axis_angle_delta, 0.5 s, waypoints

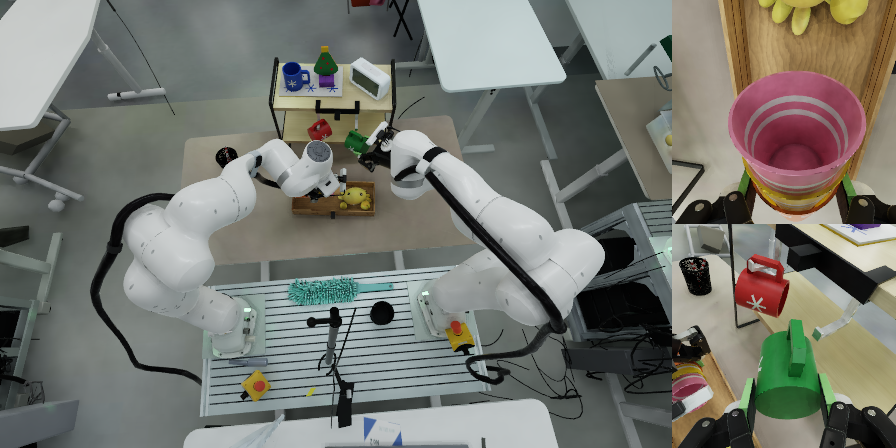R 473 -132 258, 66 59 -45, 73 -64 24, 61. L 410 56 89, 16 12 -98, -99 7 -15, 61. Camera -149 -4 1176, 35 -2 -93, -9 -100 -2

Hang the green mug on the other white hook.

right position: 0.0 -0.1 0.1; rotation: 0.59 -0.03 -0.80 0.3; gripper: 2.1
left position: 0.1 -0.1 0.3; rotation: 0.86 -0.44 0.27 0.8; gripper: 2.1
